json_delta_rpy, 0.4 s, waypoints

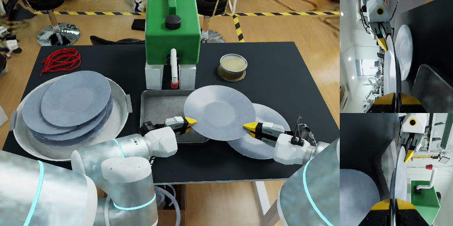R 604 -234 91, 51 82 -25, 16 20 97, 3. L 622 -59 94, 47 -85 -25, -14 21 -97, 4. Camera 57 38 845, 63 -2 -78, -2 -100 1

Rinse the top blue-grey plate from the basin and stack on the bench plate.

{"right": {"position": {"x": -5.5, "y": -24.9, "z": -5.0}, "rotation": {"roll": -0.3, "pitch": 0.2, "yaw": 0.5}, "grip": 0.00}, "left": {"position": {"x": -5.5, "y": -24.9, "z": -10.0}, "rotation": {"roll": 0.4, "pitch": -0.1, "yaw": -0.1}, "grip": 0.00}}
